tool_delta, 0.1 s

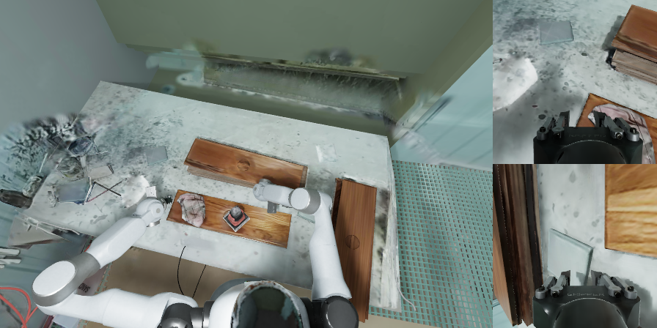R 315 1334 439, 74 67 -5, -65 73 20, 34. L -387 1195 446, -9 85 52, 98 0 18, 40. Camera 1355, 1 88 47, 100 -1 0

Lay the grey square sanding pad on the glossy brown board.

R502489511500500500501 L500500500500500500501
